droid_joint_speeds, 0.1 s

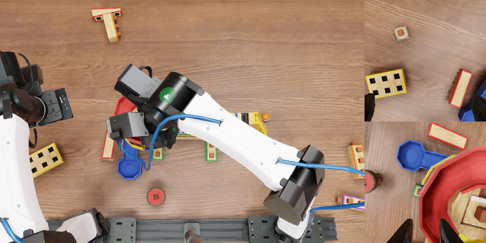R joints 55 113 110 -76 -11 -48, 219 110 209, -3 26 -96, 97 24 3, 24. L joints 19 78 74 -68 1 2, 274 345 221, 29 9 -95, 30 -95 1, 85. Camera 26 42 910, 31 -2 -95, -1 -100 2

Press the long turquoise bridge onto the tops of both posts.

[0.00, 0.06, 0.04, -0.04, 0.01, 0.00, 0.73, 0.00, 0.00, 0.00, 0.00, 0.00, 0.00, 0.09]
